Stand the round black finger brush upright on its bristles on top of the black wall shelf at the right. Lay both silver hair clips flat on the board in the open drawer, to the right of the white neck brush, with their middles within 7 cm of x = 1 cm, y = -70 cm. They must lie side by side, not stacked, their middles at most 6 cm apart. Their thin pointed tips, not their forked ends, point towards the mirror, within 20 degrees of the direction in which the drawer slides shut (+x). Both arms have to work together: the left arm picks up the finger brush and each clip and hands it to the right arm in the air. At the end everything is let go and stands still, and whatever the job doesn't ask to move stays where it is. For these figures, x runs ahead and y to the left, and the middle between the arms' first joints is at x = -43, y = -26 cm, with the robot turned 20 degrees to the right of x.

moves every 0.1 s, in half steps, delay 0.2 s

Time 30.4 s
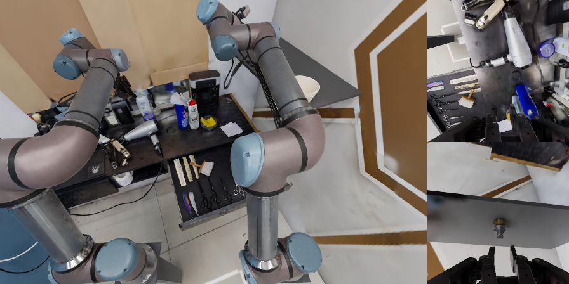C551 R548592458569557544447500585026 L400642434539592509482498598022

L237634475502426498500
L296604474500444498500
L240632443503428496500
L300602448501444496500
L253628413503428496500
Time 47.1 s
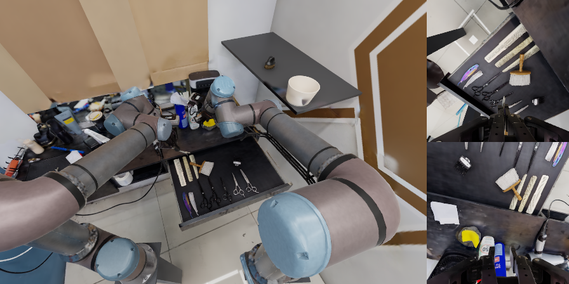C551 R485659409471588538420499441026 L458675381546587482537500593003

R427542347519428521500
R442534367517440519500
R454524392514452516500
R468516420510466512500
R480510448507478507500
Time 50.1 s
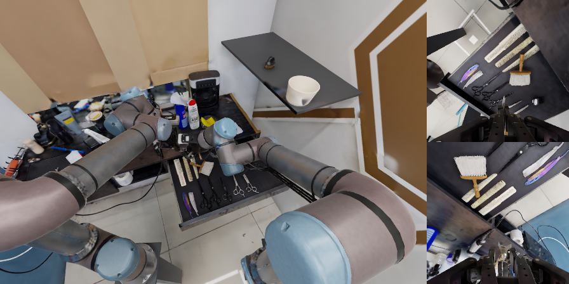C551 R464676379440577523463499407026 L458675381546587481537500593003

hold
R500498498502500500487
R500500500502500500492
R500500500500500500492
R500502500500500500492
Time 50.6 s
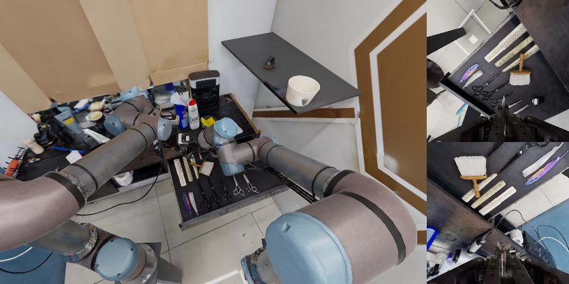C551 R464675378440577523463499407008 L458675381546587481537500593003

hold
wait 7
L500502502500500500519
L500502502500500500519
L500500502500500500519
L498500502500500500519
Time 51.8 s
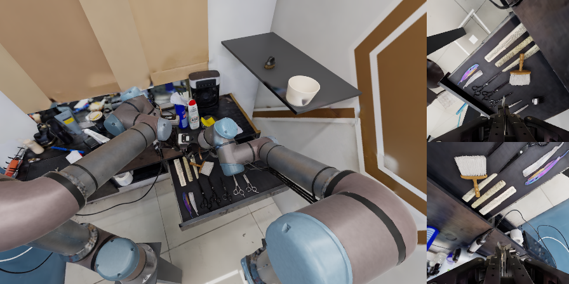C551 R464675378440577524463500407008 L458675381546587481537500593003

R500502500500502500493 L483468507500500500506
R500502500500502500493 L465438515
R500502500500500500493 L463430516
L463432515
L472448510
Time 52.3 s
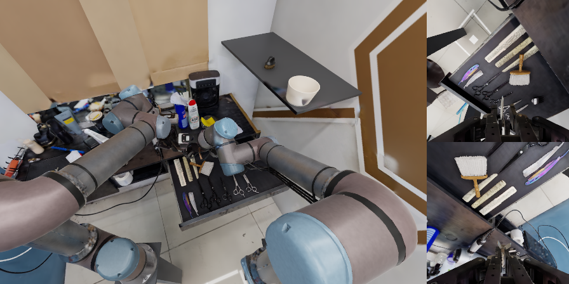C551 R464675379440577524462500407007 L457672382546587481537500593022

L481464507
L489478504
L493486503
L496492501
L498494500
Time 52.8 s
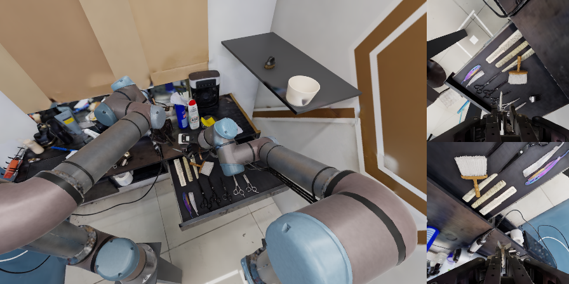C551 R464676379440576524463500407007 L453665383546587481537500593022

L498496500
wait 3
R510506514500504500494
R539530549500514500494
R588566597500528500494
R649606645500546500494
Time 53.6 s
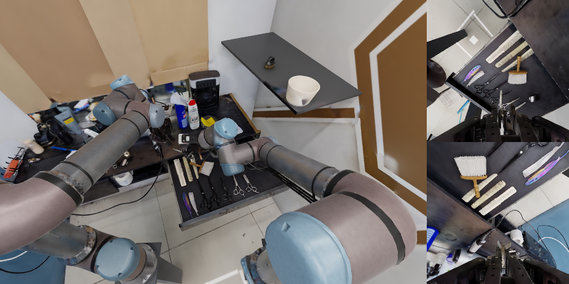C551 R464676379440577524463499407007 L452664384546587481537500593022

R634594626500540500494
R685622648500552500494
R645594608500540500494
R701620623500552498494
R660592590500540498494
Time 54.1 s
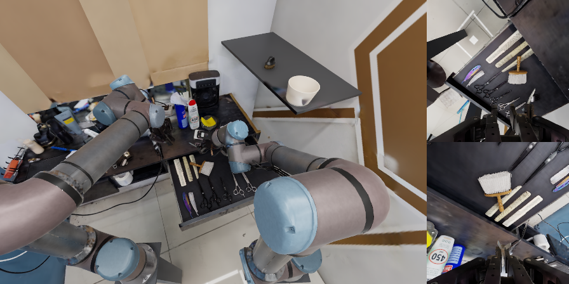C551 R482689397446577534446499416007 L452664384546587481537500593022

R719618599500554498494
R673592572500542500494
R728614572500554500494
R676588550502542500494
R720604543502552500494
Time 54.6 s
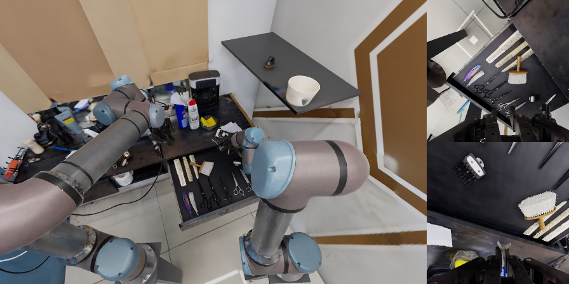C551 R510705412456577546427500432007 L452664384546587481537500593022

R745610526502558500494
R700588515500548500494
R704588502500550500494
R682576490500546500494
R650560487500538500494
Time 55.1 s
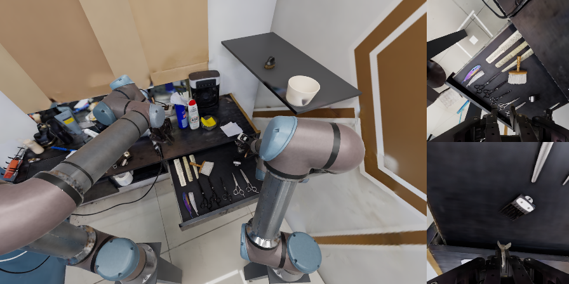C551 R542720418470577557412500453007 L452664384546587482537500593022

R605542488500526500494
R564524492500516500494
R533512495500508500494
R516506499
R506502499
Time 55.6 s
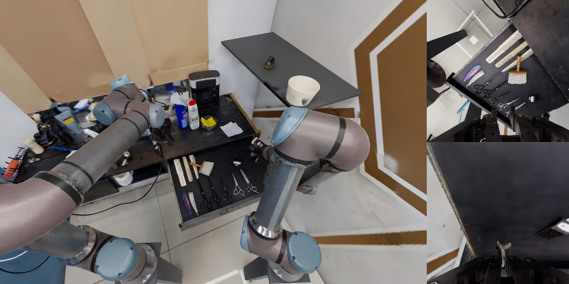C551 R562729417480577561405500469007 L452664384546587481537500593022

hold
hold
hold
hold
R500512500
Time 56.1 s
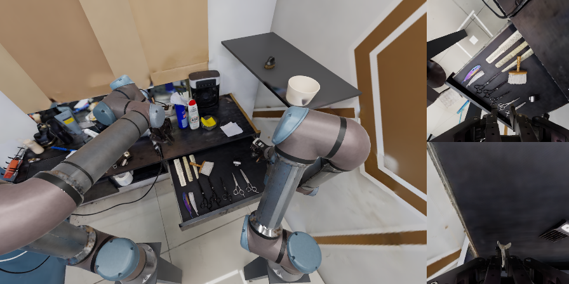C551 R564729417481577561404500471007 L452664384546587481537500593022

R500538500
R500550500
R500544500
R500530502
R500516502
R500508502
hold
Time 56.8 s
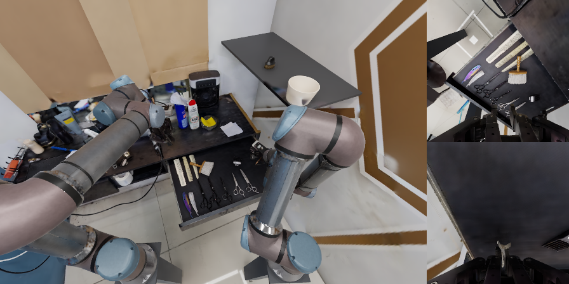C551 R564735416481577561404499471007 L452664384546587481537500593022

hold
R500502502
R500504502
R500504500
R500506500
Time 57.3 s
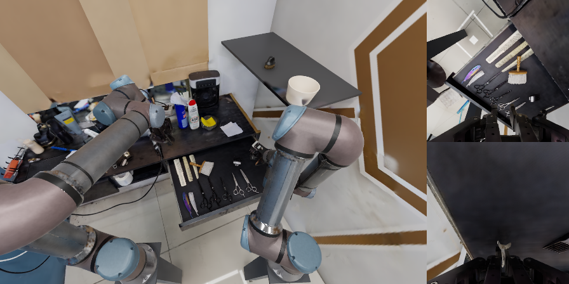C551 R564736417481577561404500471007 L452664384546587481537500593022

R500506500
R500506500
R500508500
R500508500
R500508500
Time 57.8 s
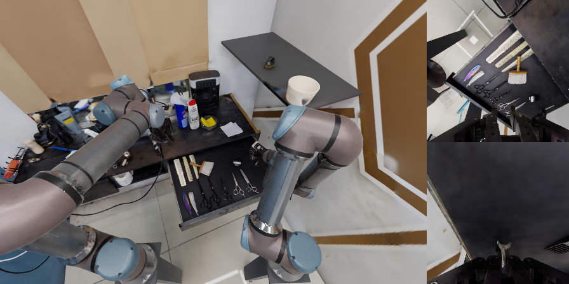C551 R564736417481577561404500471007 L452664384546587481537500593022

R500508500
R500506500
R500506500
R498506500
R498508500
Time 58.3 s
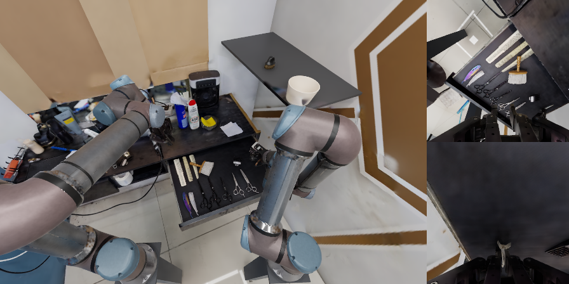C551 R564738417481577561404500471007 L452664384546587481537500593022

R498508498
R500508498
R500508498
R500508498
R500500500
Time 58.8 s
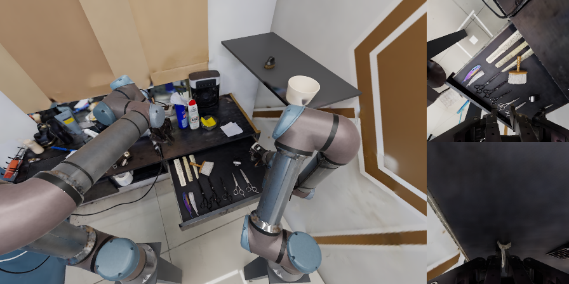C551 R564739417481577561404500471007 L452664384546587481537500593022

hold
hold
R500496498
R500494498
R500492498
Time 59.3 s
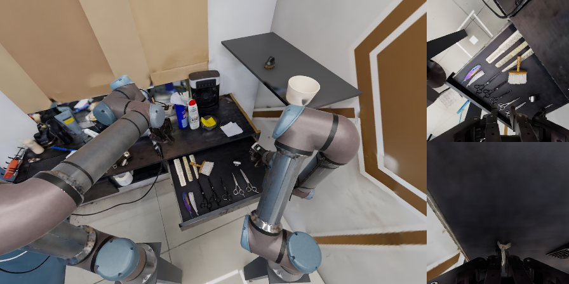C551 R564739417481576562404500470006 L452664384546587481537500593022

R500492500
R500492500500500500514
R498494498500500500507
R498496498500500500507
R498496498500500500507
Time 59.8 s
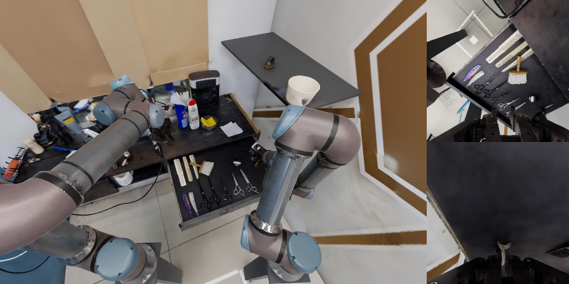C551 R564738417481577561404500470006 L452664384546587481537500593022

R498494498
R500494498
R501468496
R503442492
R504418488500500500513
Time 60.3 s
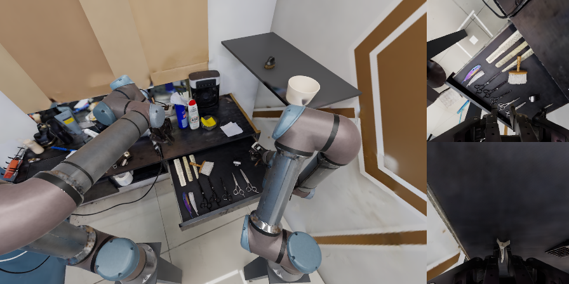C551 R564738417481577561404500470013 L452664384546587481537500593022

R506402487500500500513
R506410487500500500513
R504424488500500500513
R504446490
R503462494
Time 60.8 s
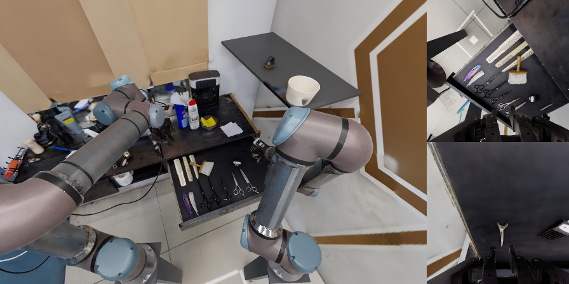C551 R564726416481577561404500470025 L452664384546587481537500593022

R501478496
R500488498
R500494498
hold
hold
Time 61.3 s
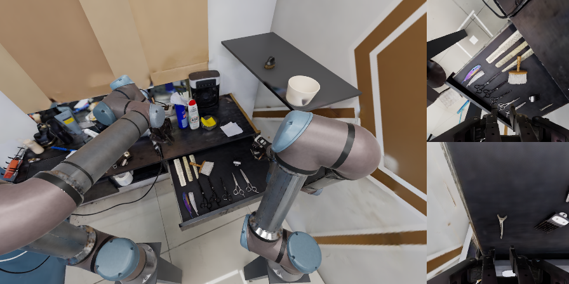C551 R564721415481577561404500470026 L452664384546587481537500593022

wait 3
L495502505500498500500
L483508516500490502500
L460518534499478506500
L433532556499464508500
L399546575498448512500
L366558592498432514500
L330570603498416516500
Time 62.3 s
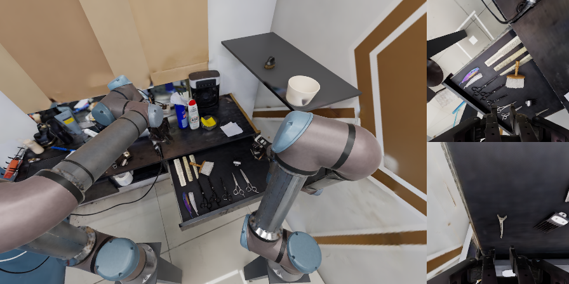C551 R564720414481577561404500470026 L448666387546587485530501595022

L295578610497402518500
L260586608497390518500
L307568581498412514500
L282572573498404512500
L258576561498396510500
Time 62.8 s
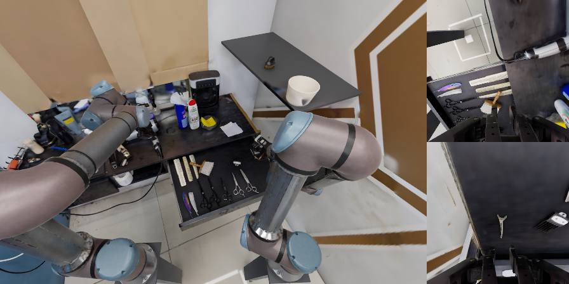C551 R564720414481577561404500470026 L423676402541591503487503599022

L301560546499416508500
L266568536501402508500
L236572519503392509500
L284558511503412507500
L252564494503400505500
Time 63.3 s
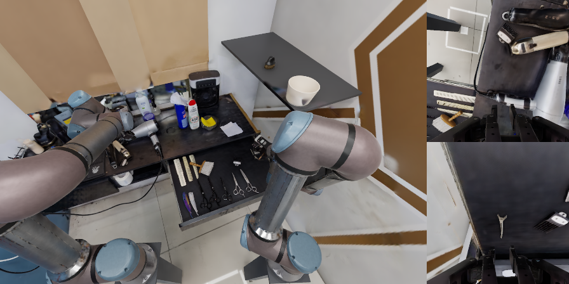C551 R565720415481577561404500470026 L390686411530593520441501581022

L229566474506390503500
L282554472506412503500
L257558452508400501500
L244558430510394502500
L295546438508416501500
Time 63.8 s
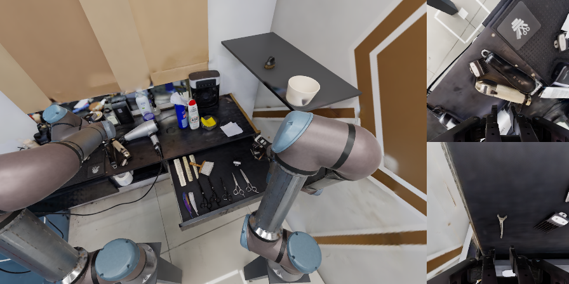C551 R565721415481577561404500470026 L353695411513593534409498540022

L278548419510408502500
L275548400514406500500
L268550381516400500500
L317540401514420500500
L328538394514424500500
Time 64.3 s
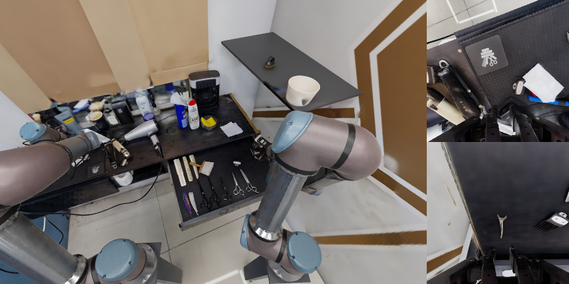C551 R565721415481577561404500470026 L319703400494591540400496493022

L346534395514430500500
L357530395512434500500
L378526402512442500500
L407520423508454501500
L439514448506470501500
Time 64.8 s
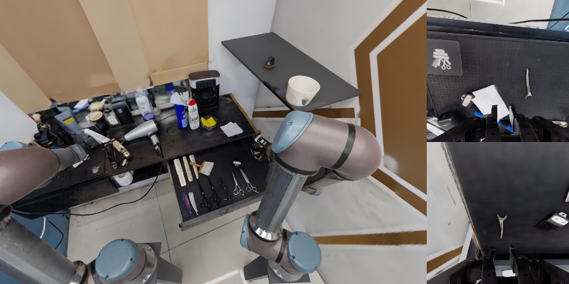C551 R565721414481577561404500470026 L293708384477588541411498454022

L464510468504482501500
L482506483502490500500
L491504491
L497502495
hold
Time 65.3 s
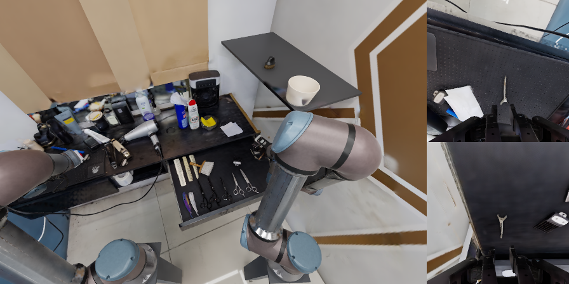C551 R565721414481577561404500470026 L284710377470587540420500440022

hold
hold
hold
L495532503
L487590506
L485620506
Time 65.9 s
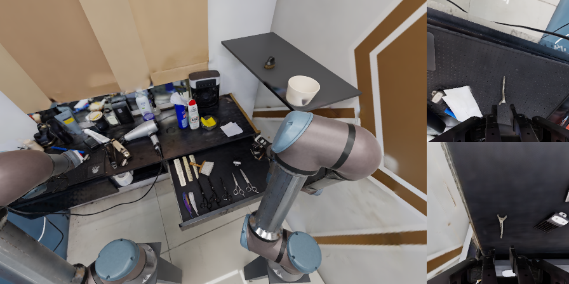C551 R565721415481577561404500470026 L283710376470587540420500439022

L487606504
L491576503
L496542501
L500522502
L500508502
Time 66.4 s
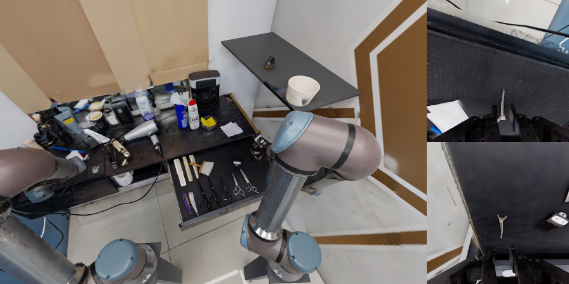C551 R565721414481577561404500470026 L281724377470587539421500439022

hold
L502492500
L502490500
L500490500
L500490500
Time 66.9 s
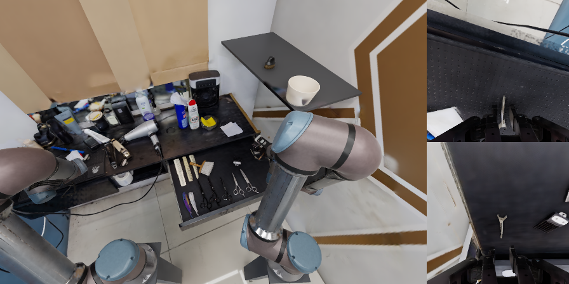C551 R565721414481577561404500470026 L281727377470587540420500439022

L500492500
L500496500
hold
hold
hold
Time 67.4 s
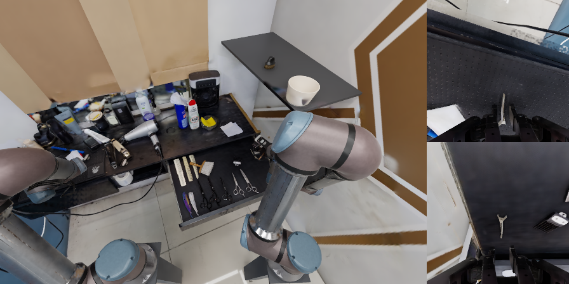C551 R565721414481577561404500470026 L281725377470587540420500439022

hold
L500504500
L500506500
L500508500
L500510500
L500510500
L500510500
L500510500
L500508500
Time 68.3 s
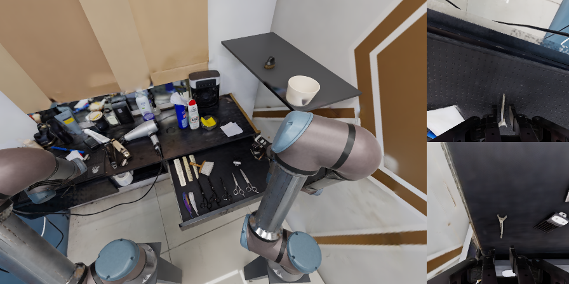C551 R565721414481577561404500470026 L281726377470587540420500439022

L500508500
L500508500
L502508500
L502508500
L502508500
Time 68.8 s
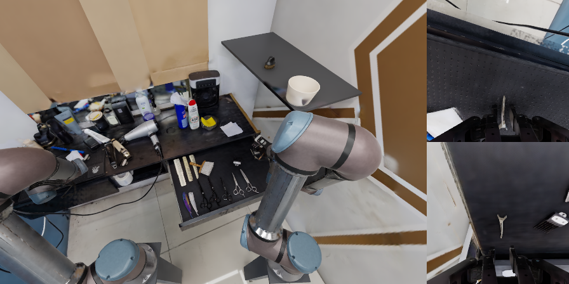C551 R564721415481577561404500470026 L281727377470587540420500439022

L500508500
L502510500
L500500500
hold
L500498500
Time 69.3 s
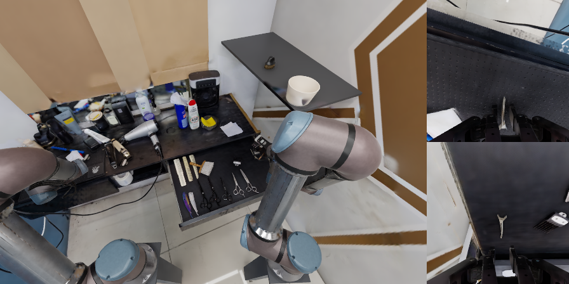C551 R564721415481577561404500470026 L281728377469586540420500439022

L500496498
L502494498
L500492498
L500492500
L500498500
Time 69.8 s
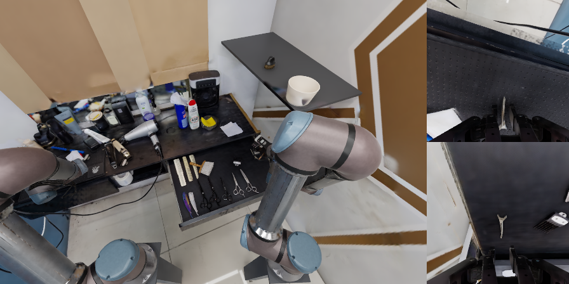C551 R564721415481577561404500470026 L281728377470587540420500439022

L500504502
L500504502502500502478
L500504502502500502478
L500506500502500500478
hold
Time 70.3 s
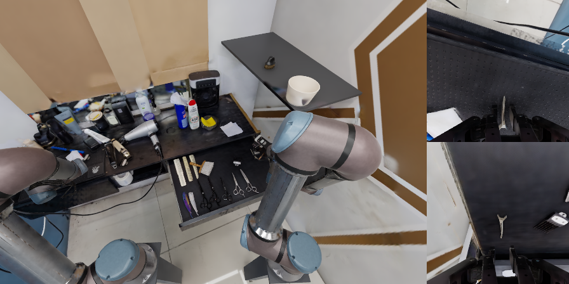C551 R564721415481577561404500470026 L281727377470587540420500439022

L500502500500500500493
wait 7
L500464498
L500426498
L500388498
L500356500
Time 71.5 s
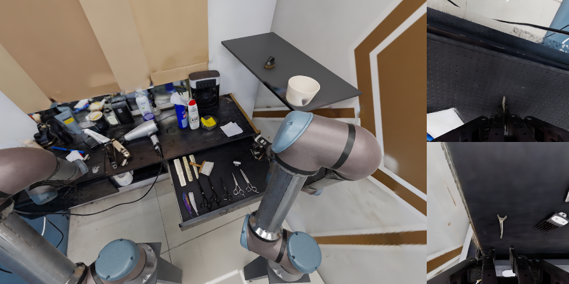C551 R564721415481577561404500470026 L281727377469586540420500440003

L500372500
L500392500
L500424500
L498448500
L498468502
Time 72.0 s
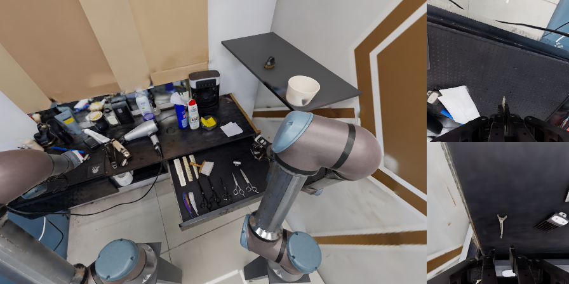C551 R564721415481577561404500470026 L282711377470586540420500440003

L498480502
L498486502
L498488502
L498490502
L498492502
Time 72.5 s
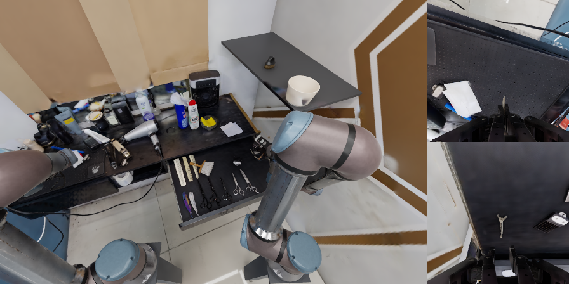C551 R564721415481577561404500470026 L282707377470586540420500439003

L498494500
hold
hold
hold
hold
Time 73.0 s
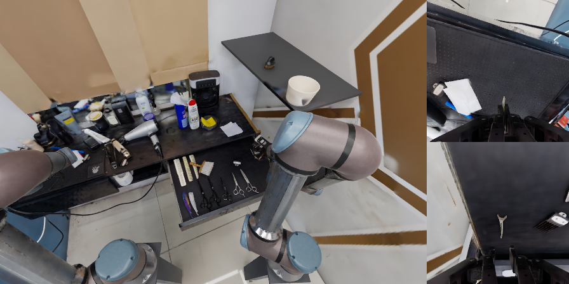C551 R564721415481577561404500470026 L281705377469586540420500439003

hold
L507502505498504500497
L527500522496512499497
L559496548494526499497
L601490579492544499497
L645482606488562498497
L691478625486582498497
L736474636482598499497
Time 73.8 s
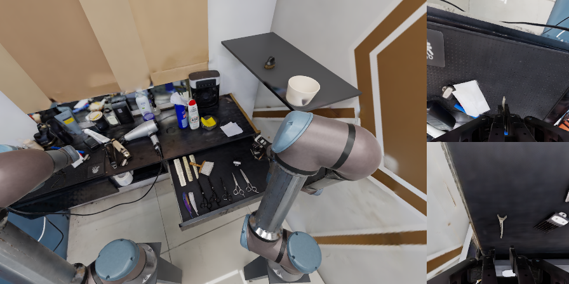C551 R564721415481577561404500470026 L287705381473587541415499447003

L694478607486580500497
L724474606486590500497
L757470601486600500497
L713474578490582498497
L752468572490598498497
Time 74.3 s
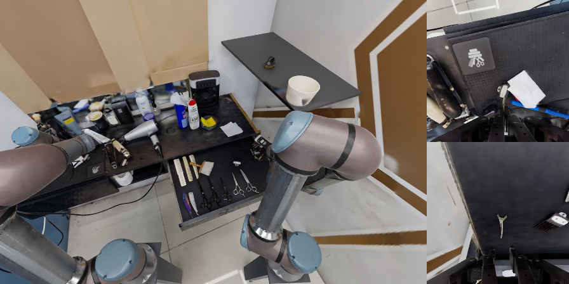C551 R564721415481577561404500470026 L317701400492591542401496488003

L786462559490610496497
L734470543492590497497
L773462530492604497497
L702472515494576497497
L741464501497592495497
